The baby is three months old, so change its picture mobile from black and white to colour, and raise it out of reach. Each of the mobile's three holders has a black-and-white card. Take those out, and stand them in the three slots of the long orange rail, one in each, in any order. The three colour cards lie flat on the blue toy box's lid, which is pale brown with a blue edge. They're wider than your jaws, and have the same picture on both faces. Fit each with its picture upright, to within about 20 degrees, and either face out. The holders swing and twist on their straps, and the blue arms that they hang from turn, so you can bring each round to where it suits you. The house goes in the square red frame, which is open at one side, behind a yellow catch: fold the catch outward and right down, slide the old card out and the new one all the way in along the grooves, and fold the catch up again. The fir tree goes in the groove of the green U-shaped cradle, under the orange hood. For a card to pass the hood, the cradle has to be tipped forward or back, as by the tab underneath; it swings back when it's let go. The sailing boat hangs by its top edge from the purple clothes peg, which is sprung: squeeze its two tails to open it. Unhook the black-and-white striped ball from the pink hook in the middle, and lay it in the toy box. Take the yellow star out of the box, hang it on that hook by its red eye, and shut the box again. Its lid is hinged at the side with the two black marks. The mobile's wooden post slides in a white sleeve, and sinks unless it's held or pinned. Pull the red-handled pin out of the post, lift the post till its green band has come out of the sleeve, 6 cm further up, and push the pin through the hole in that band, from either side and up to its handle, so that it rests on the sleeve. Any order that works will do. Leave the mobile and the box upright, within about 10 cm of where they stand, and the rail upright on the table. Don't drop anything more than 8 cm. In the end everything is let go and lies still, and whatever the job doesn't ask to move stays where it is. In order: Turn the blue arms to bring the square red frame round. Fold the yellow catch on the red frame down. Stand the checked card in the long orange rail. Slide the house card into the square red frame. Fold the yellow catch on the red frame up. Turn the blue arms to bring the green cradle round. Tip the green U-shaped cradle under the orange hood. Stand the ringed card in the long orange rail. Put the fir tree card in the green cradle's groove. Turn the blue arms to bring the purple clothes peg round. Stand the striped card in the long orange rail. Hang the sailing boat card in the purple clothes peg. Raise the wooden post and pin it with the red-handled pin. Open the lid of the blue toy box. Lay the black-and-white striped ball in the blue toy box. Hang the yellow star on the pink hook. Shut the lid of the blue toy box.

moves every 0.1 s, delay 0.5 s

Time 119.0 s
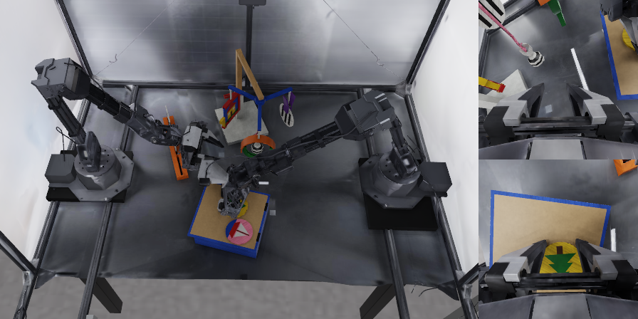C555 R488781403461592504510500600048 L488773443588547505487535407036

R526512497 L509486486489503480500
R524512497501500497500 L506489492495502489500
R522512497501500497500 L503493496499501495500
R521513497501499497500 L503493498499500497500
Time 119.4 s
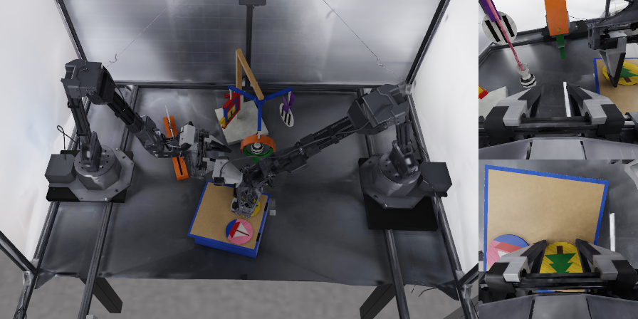C555 R498781404461592503510501600048 L494770437598517499497510400036

R515512497501499497500 L503493498
R510513497501500497500 L502494498
R502506497501500497500 L502493498
R496499497501500497500 L502493498
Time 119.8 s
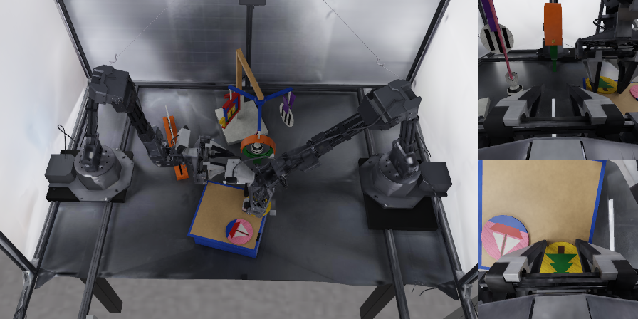C555 R505781404461592504510501599048 L496768434600502495495501400036

R501484497 L502494498
R505470496 L502494498
R515474492493500506487 L502493498
R521484488487501514487 L502493498
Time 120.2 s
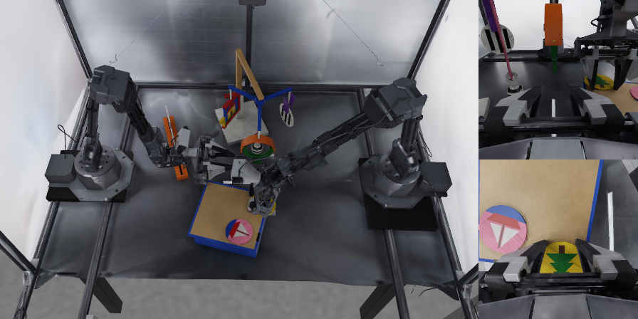C555 R507781404461592504510500599048 L496768434600502496496500400036

R529498485482501517492 L502493498
R534504484481501517500 L502494498
R535507485480501515500 L502493498
R536511485481501514500 L502494498
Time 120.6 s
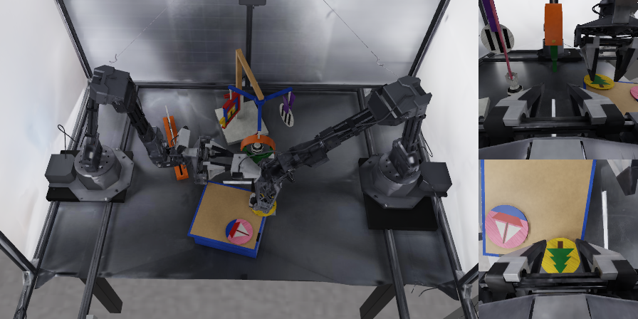C555 R509772404460592503512502599043 L496768434600502496496500400036

R536518487478504512500 L502494498
R536523487475505512500 L502494499
R528527492474507510500 L502493498
R520530497474509506500 L502494498
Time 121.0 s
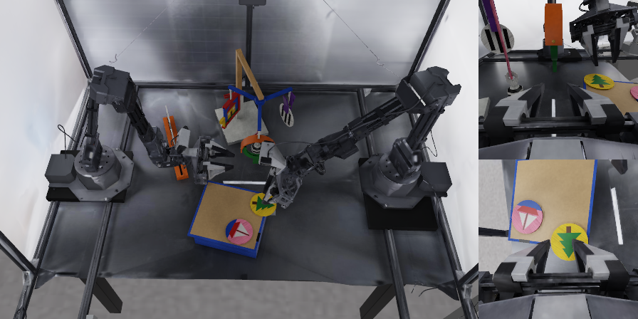C555 R520768400439578484511527596035 L496768434600502496496500400036

R512532502474510503500 L502494498
R507533507473511501500 L502493498
R505529512472512500500 L502494498
R505526514471513500500 L502493498
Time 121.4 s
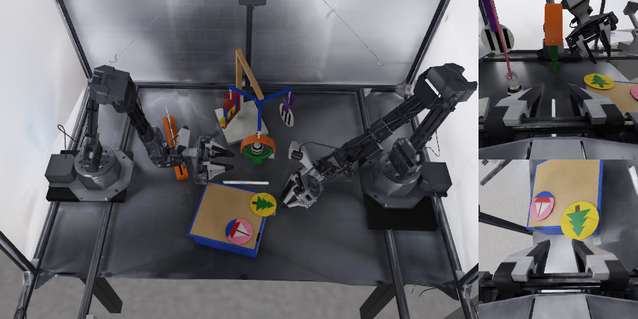C555 R530771397425558469509557582035 L496768434600502496496500400036

R507521515470512501500 L502493498
R508517518469512501500 L502494498
R508507524473513505500 L502494498
R507499528476514509500 L502493498
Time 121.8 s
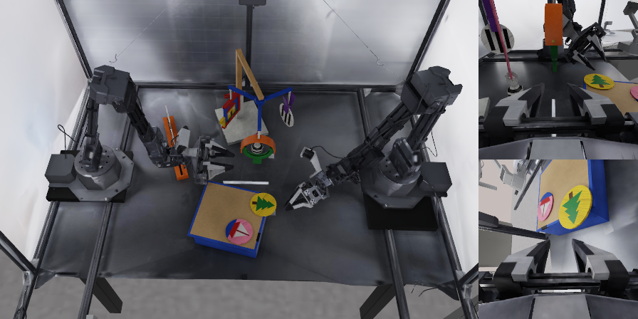C555 R532777398416539462514583554035 L496768434600502496496500400036

R507502519486510506500 L502493498
R507509510495505501500 L502494498
R507513504500501497500 L502494498
R507515501501500495500 L502493498
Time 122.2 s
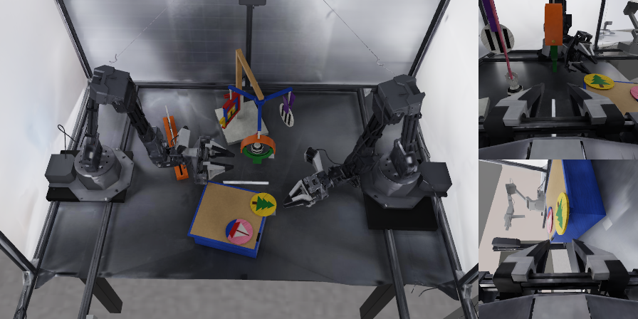C555 R532778404408518464513598516035 L496768434600502496496500400036

R507515501501500494500 L502493498
R507515501501500495500 L502494498
R507515500501500495500 L502493498
R507514500501500495500 L502493498
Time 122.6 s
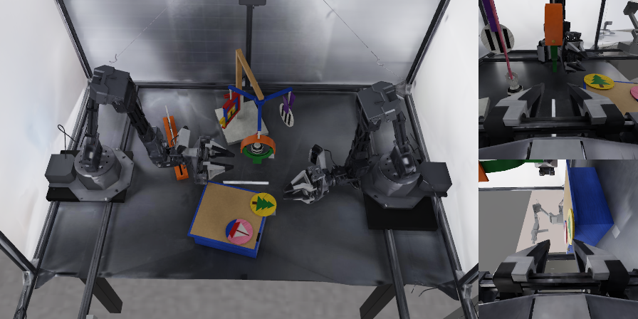C555 R532775409404504471503600502035 L496768434600502496496500400036

R507515501501500495500 L502494498
R507515500501499495500 L502493498
R507515500501499495500 L502493498
R507514500501500495500 L502493498
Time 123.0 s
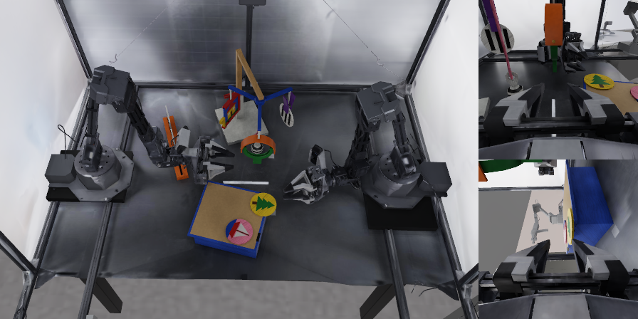C555 R532775409404504471504600502035 L496768434600502496496500400036

R507515501501500495500 L502494498
R507515500501500495500 L502493499
R507515501502500495500 L502494498
R507515500502500495500 L502494498
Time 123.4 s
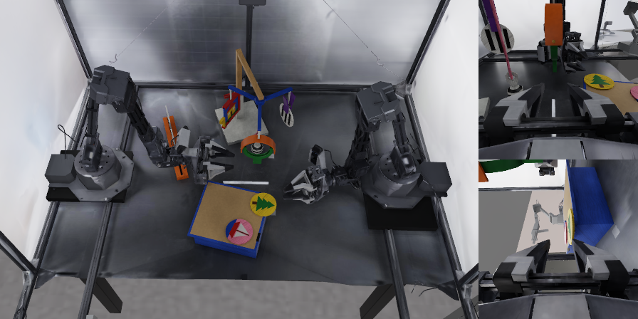C555 R532775409405504470504600502035 L496768434600502496496500400036

R500520495502499493500 L514492499
R493523489502499492500 L526491499
R489522487502499493500 L532491499
R489519488501499494500 L529492499
R493517493501499495500 L521492499
R494517494501499495500 L518492499
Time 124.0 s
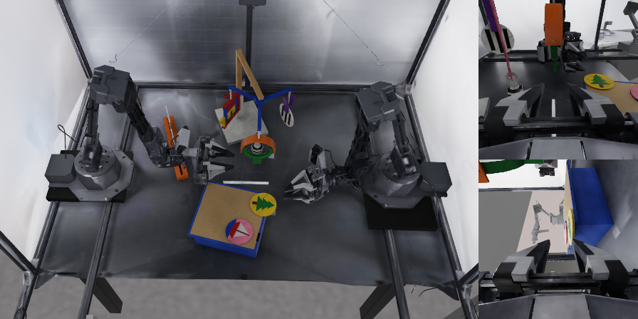C555 R532776409404505471505600502035 L497768434600502496496500400036

R494518494501499496500 L516492499
R495518494502499496500 L515493499
R499517495502499496500 L511492499
R502515496502499496500 L510491499
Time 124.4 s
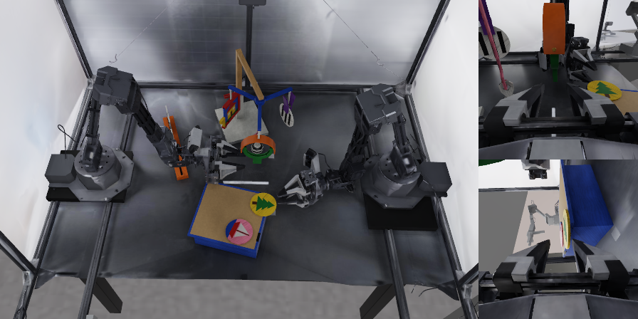C555 R526778406405508471507600503035 L506767434600502496496500400036

R503515497501499496500 L510491499
R504514497501499496500 L511491499
R504514497501499496500 L512491498
R505515497501499496500 L511492498
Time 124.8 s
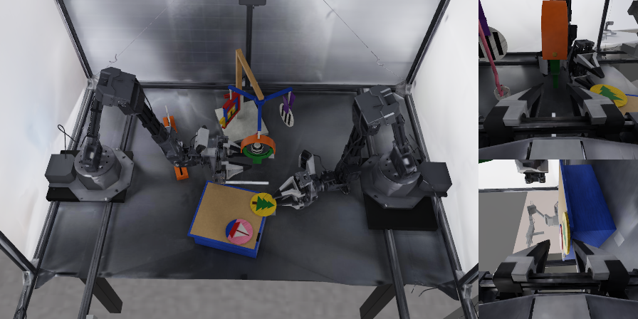C555 R523779405405508471508600503035 L510768434600502496496500400036

R505514497501499496500 L508491498500500497500
R505514497501499496500 L505491499
R505514497501499496500 L504490499500501497500
R505514497501499496500 L504491499
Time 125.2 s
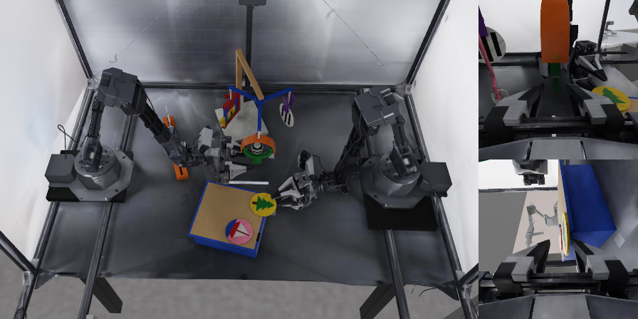C555 R523779405405508471508600503035 L513768434600503496496500400036

R504513497502499497500 L504490499500500497500
R505514497501499496500 L503491499500500497500
R505514497501499496500 L503491499500500497500
R505514497502499496500 L503490499500500497500
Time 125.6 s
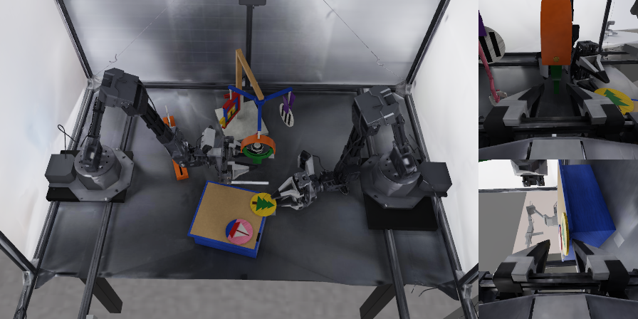C555 R523779405405509471508600503035 L514768434600503496496500400036

R504513497502499497500 L503490499500500497500
R505513497501499496500 L503490499500501497500
R504513496501498497500 L503490498500501497500
R504513496501498497500 L503491498500500497500
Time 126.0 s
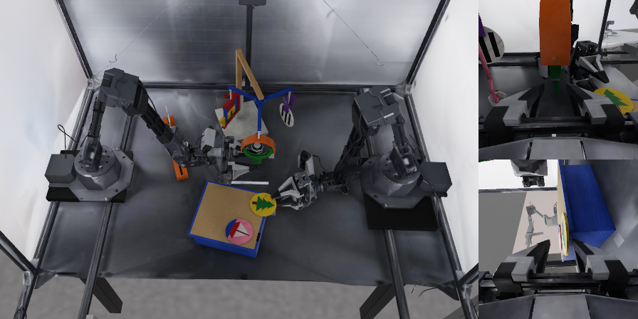C555 R523779405405509471509600503035 L514768434600503496496500400036

R505513497501499497500 L503490499500500497500
R504514498502499497500 L503490499500500497500
R504514498501499496500 L505485499500500496500
R504514498502499496500 L506481497500501494500
R504514498501500496500 L505482498500501494500
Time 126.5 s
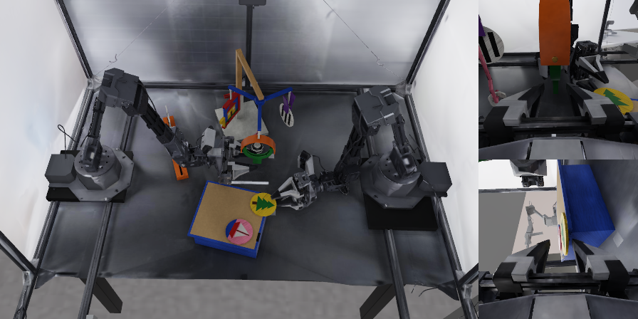C555 R523779405405509471508600503035 L514768434600503496496500400036

R504513499501500497500 L504483498500501495500
R504512498501499497500 L504485498500501496500
R504513497501499497500 L504485498500500496500
R504513498501499496500 L503485498500500496500
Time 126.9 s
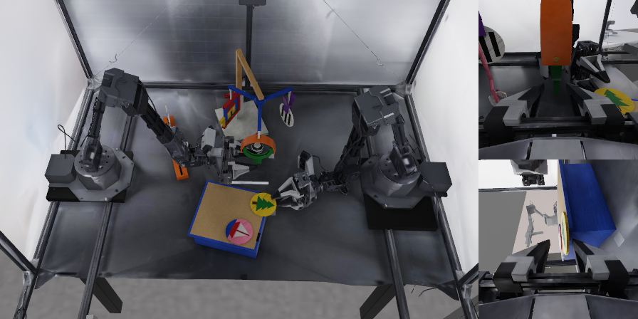C555 R523779405405509471509600503035 L514768434600502496496500400036

R504513498501499496500 L503485498500500495500
R504513498501499497500 L503485498500501495500
R505512498501499497500 L503485498500501496500
R505513498501499497500 L503486498500501496500
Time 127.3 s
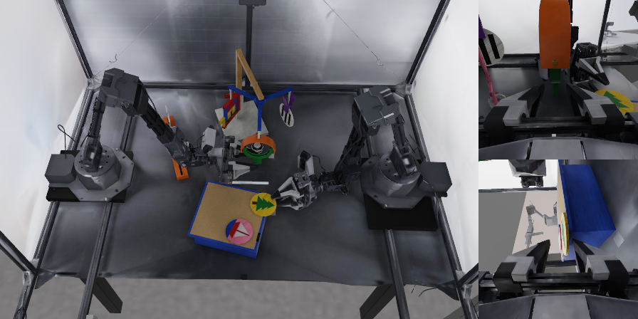C555 R523779405405509471508600503035 L515767434600502495495500400036

R504513498502500497500 L503486497500501496500
R504513498502500497500 L503485498500500496500
R504513498501499496500 L503485498500500496500
R505514498501499496500 L503485498500500496500
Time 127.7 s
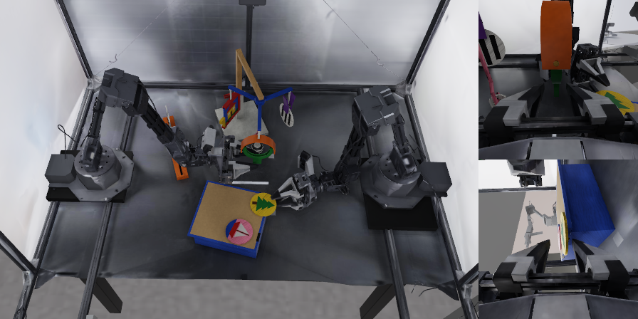C555 R523779405405509471509600503035 L515767434600502496496500400036

R504513498502499497500 L503485498500501496500
R504512498501499497500 L503485498500501496500
R505513499501499497500 L503485498500501495500
R504513498501499497500 L503484499500500495500
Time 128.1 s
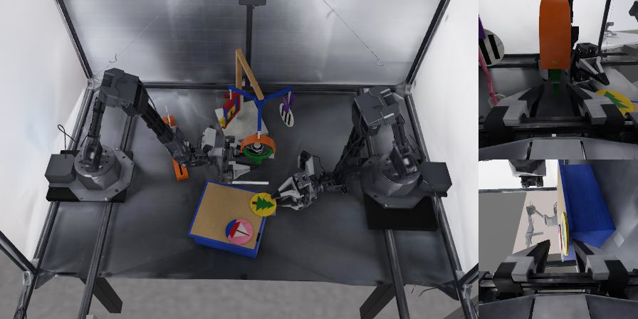C555 R523779405405509471509600503035 L515767434600502496496500400036

R504514499502499496500 L503485498500500496500
R504514500502500496500 L503486498500500496500
R504513499502500497500 L503485499500500496500
R504512500501500497500 L503485498500501496500
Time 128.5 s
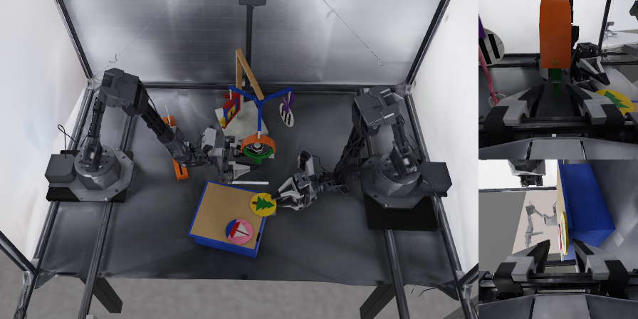C555 R523779405405509471508600503035 L515767434600502496496500400036

R504512499501499497500 L503486497500501496500
R504513498501499497500 L503485499500500495500
R504513499501499497500 L503485498500501495500
R504513500502500497500 L503485498500501496500
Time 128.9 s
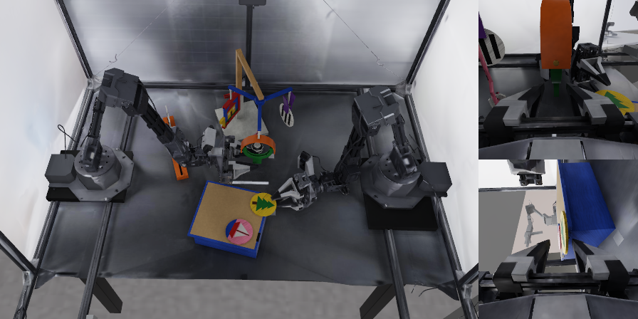C555 R523779405405509471509600503035 L515767434600502496496500400036

R504514499502500496500 L503486498500500496500
R504514499502500496500 L503486498500500496500
R504513499501499496500 L503485499500500496500
R505513498501499497500 L503486498500501496500
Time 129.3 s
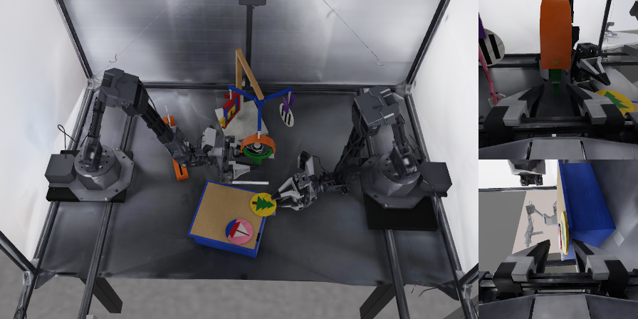C555 R523779405405509471508600503035 L515767434600501496496500400036

R504512499501499497500 L503485498500501496500
R504512499501500497500 L503485499500500496500
R504513499502500497500 L503485499500500496500
R504513499502499497500 L503485498500501496500
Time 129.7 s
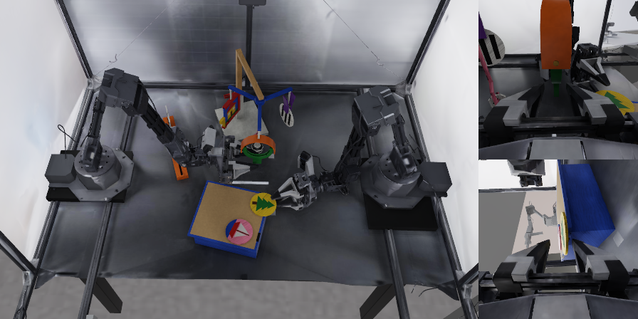C555 R523779405405509471509600503035 L515767434600502496496500400036

R504513498501499497465 L503485498500501495464
R504513498501499497465 L503485498500500495464
R504513499502499497479 L503485498500500496479
R504514499502499496500 L503486499500500496494
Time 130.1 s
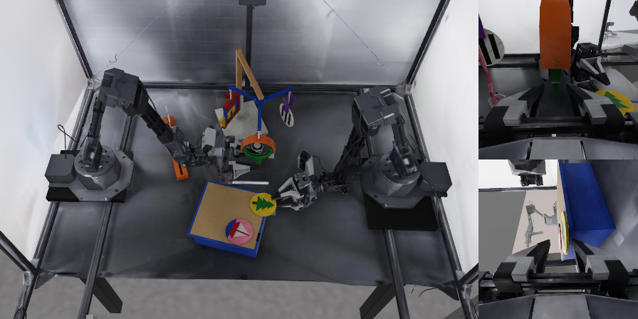C555 R523779405405509471508600503035 L515767434600502496496500400036

R504514499501500496500 L503486498500501496494
R504513500501500496500 L503486498500501496494
R504513500501500497497 L503486498500501496494
R504513499501499497497 L503486499500500496494
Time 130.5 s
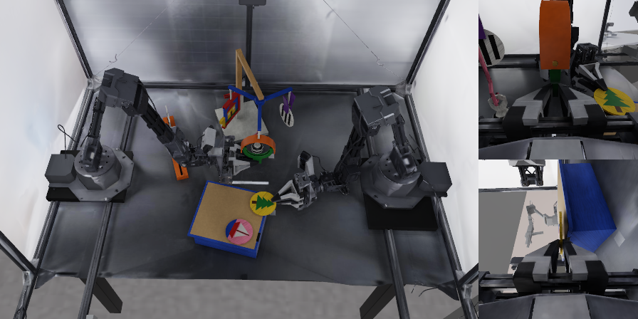C555 R523779405405509471508600502004 L515767434600501496496500400007

R504513498501499497497 L503486498500500496494
R504514499502499496497 L503486499500500496494
R504514499502500496497 L503486498500501496494
R504513500501500496497 L503486498500501496494
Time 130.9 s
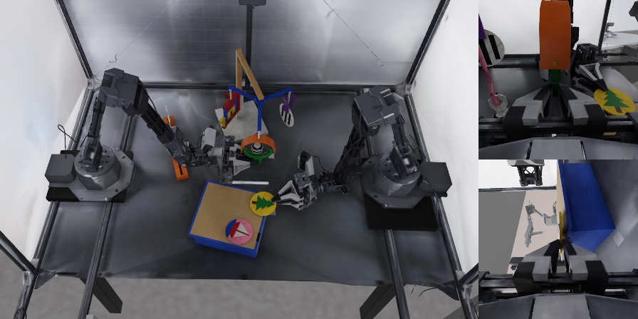C555 R523779405405509471509600503004 L515767434600502496496500400007

R504513500501500497497 L503486498500500496494
R504512499501499497497 L503486498500500496494
R504512499501499497497 L503486499500500496494
R504513499501500497497 L503486498500501496494
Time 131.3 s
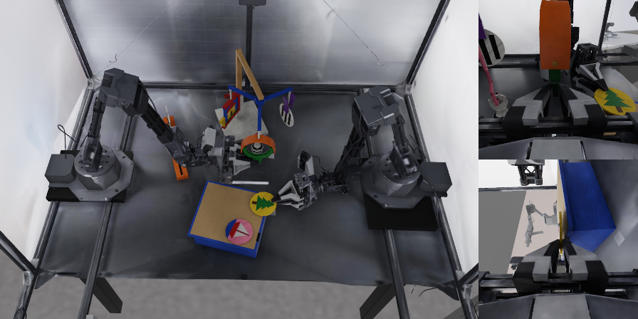C555 R523779405405509471509600503004 L515767434600501496496500400007

R504513500501500497497 L503486498500501496493
R504513500502500497497 L503486498500501496494
R505514499502499496497 L503486498500500496493
R504514499501499496497 L503486498500500496493
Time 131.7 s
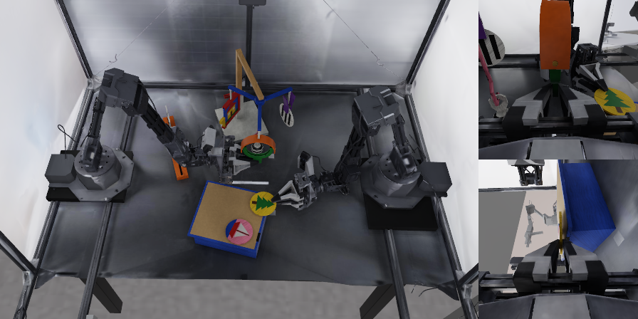C555 R523779404405509471509600503004 L515767434600502496496500400007

R504513499501500496497 L503486498500500496493
R504513499502500497497 L503486498500501496493
R504513499501500497497 L503486498500501496493
R505513498501499497497 L503486498500501496493
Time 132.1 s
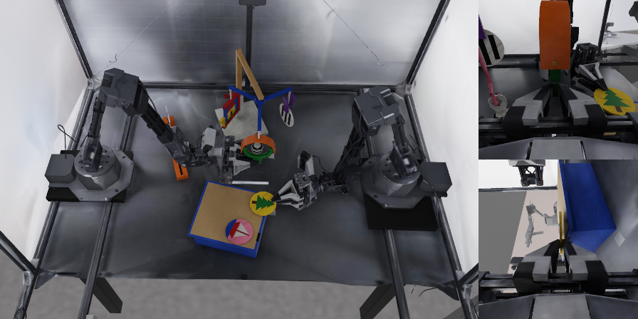C555 R523779405405509471508600503004 L515767434600502496496500400007

R505513498502499497497 L503486498500500496493
R504513498502499497497 L503486499500500496493
R504514498502499496497 L503486499500500496493
R504514498502499496497 L503486498500501496493
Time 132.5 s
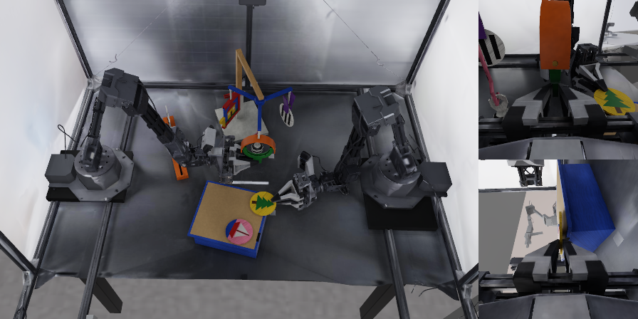C555 R523779405405509471508600503004 L515767434600502496496500400007

R505514498501499496497 L503486498500501496493
R504512498501499497497 L503486499500500496493
R504512499501499497497 L503486499500500496493
R504512499501499497497 L503486498500501496493
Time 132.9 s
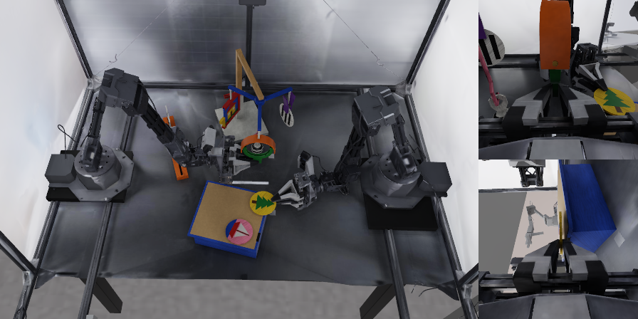C555 R523779405405509471508600502004 L515767434600502496496500400007

R504512499501499497497 L503486498500501496493
R504512499501500497497 L503486498500500496493
R504512499501500497497 L503486498500500496493
R504512500501500497497 L503486499500500496493
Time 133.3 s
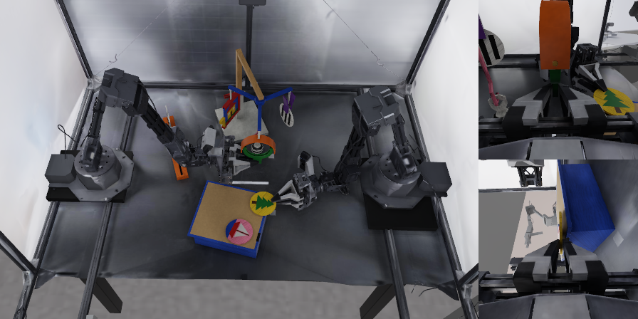C555 R523779405405509471509600503004 L515767434600502496496500400007

R504513499501499497497 L503486497500501496493
R504513499501499497497 L503486498500501496493
R504513499502500497497 L503486498500501496493
R504514500502500496497 L503486499500500496493
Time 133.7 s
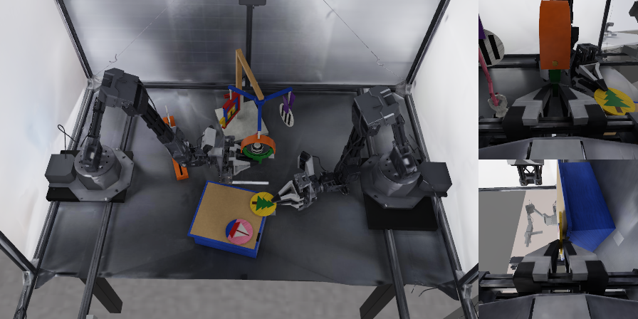C555 R523779405405509471509600503004 L515767434600502496496500400007

R504514499502500496497 L503486499500500496493
R504513499502499497497 L503486499500500496493
R505513498501499497497 L503486498500501496493
R505513498501499497497 L503486498500501496493
